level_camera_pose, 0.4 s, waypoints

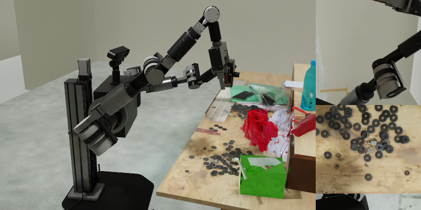R 277 431 1438, 23 97 -8, -34 1 -94, 74. L 355 496 1778, -27 -9 -96, 3 -100 8, 74. Base. Head -18 22. Camera 802, 0 34 94, 100 0 0
R569608609523597492466501406074 L589624695473491404503400508074 B500500500 E500500

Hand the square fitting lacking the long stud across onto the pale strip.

R572640598497600499434497425074 L589624694
